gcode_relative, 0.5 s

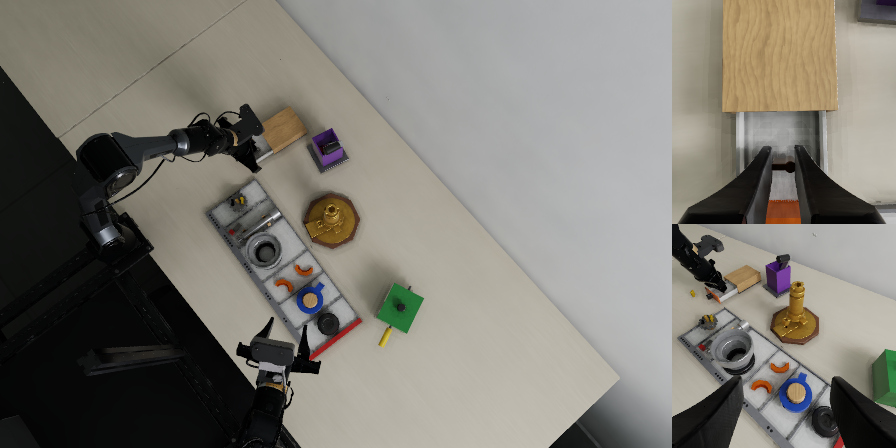R 211 -136 259, 64 52 -57, 63 -78 -1, 62. L 405 303 35, 41 -2 -91, -6 -100 0, 16. Camera 278 -204 1387, 12 16 -98, 79 -61 0

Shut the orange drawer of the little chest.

T1 G91 G1 X0.0 Y0.0 Z0.0 A0.0 B0.0 C0.0 S62.5
T2 G91 G1 X-11.3 Y-0.1 Z29.5 A0.2 B2.2 C0.0 S27.4
